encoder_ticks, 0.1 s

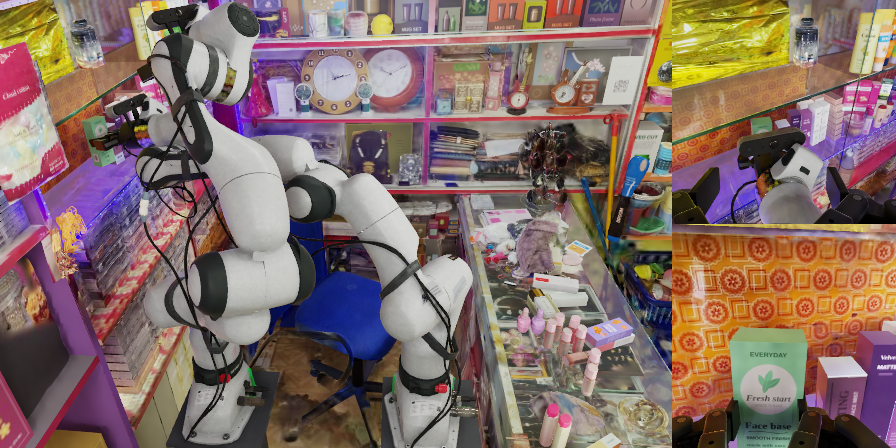R joints 54 44 22 -59 2 177 -18, 379 628 597, 28 94 -21, 96 -29 0, 46. L joints 39 -70 -16 -125 15 116 -30, 270 367 802, 51 76 -40, 83 -56 0, 89. Camera -889 -178 1111, 85 11 -52, 10 -99 -5
2659,2547,2297,1382,2072,4064,1848,46,2493,1256,1870,620,2221,3364,1704,89

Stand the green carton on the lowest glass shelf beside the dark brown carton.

2682,2606,2283,1478,2066,4029,1849,5,2493,1256,1870,620,2221,3364,1704,89
